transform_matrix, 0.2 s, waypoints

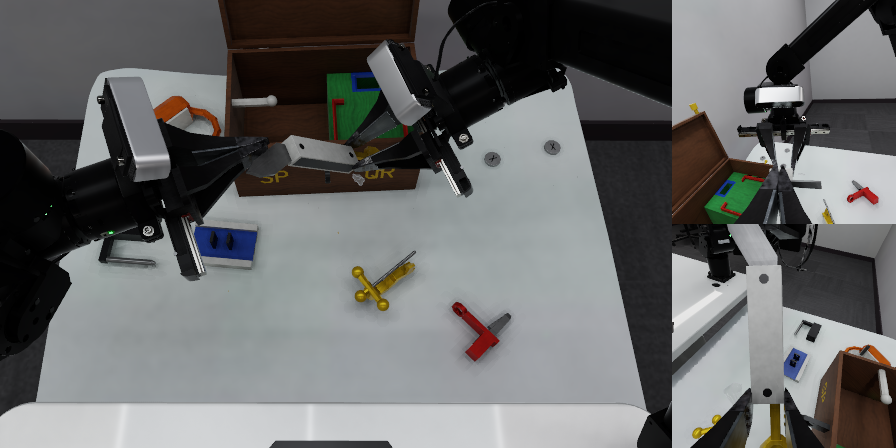R 306 -34 207, -27 88 -40, 94 34 10, 22. L 263 56 293, 33 -94 4, -94 -33 -13, 0. Camera 5 2 691, 43 -2 -90, -5 -100 0
right matrix: -0.218 0.937 -0.273 0.306 0.346 0.336 0.876 -0.034 0.913 0.097 -0.397 0.207; gripper: 0.022
left matrix: -0.131 -0.935 0.329 0.263 -0.008 -0.330 -0.944 0.056 0.991 -0.126 0.036 0.293; gripper: 0.000

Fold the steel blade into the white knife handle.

right gripper: 0.010
left matrix: -0.122 -0.938 0.323 0.239 -0.011 -0.324 -0.946 0.042 0.993 -0.119 0.029 0.281
